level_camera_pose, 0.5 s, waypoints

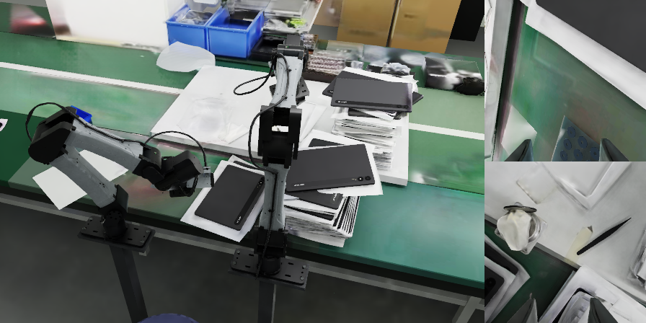R 141 744 1144, 8 89 44, 95 -20 24, 29. L -159 922 1016, 26 62 74, 8 75 -66, 37. Camera 1007, 0 64 76, 100 0 0
R535686536508589544595480524029 L460731504526562574508575434037

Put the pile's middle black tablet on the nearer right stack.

R501703536496598518558488581025 L461734479528548583490588453037
